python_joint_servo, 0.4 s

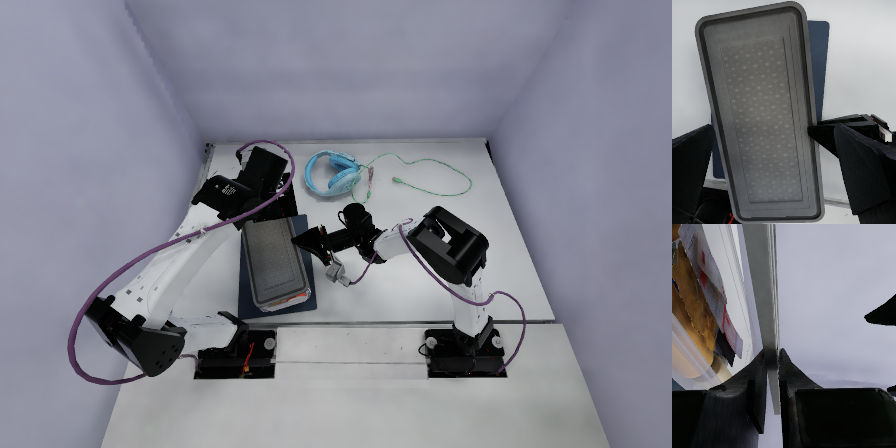R joints 46 120 56 51 -60 -100, 247 148 128, -30 95 -11, -2 11 99, 9. L joints -30 74 80 -62 -25 -33, 281 209 246, 64 13 -76, 19 -98 -1, 95. Camera -114 37 846, 51 0 -86, 0 -100 0
right.servo_j([0.812, 2.094, 0.976, 0.899, -1.053, -1.748])
right.gripper.move(0.009)
left.servo_j([-0.520, 1.293, 1.388, -1.085, -0.444, -0.574])
left.gripper.move(0.095)

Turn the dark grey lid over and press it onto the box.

right.servo_j([0.810, 2.141, 0.989, 0.894, -1.056, -1.753])
right.gripper.move(0.000)
left.gripper.move(0.096)
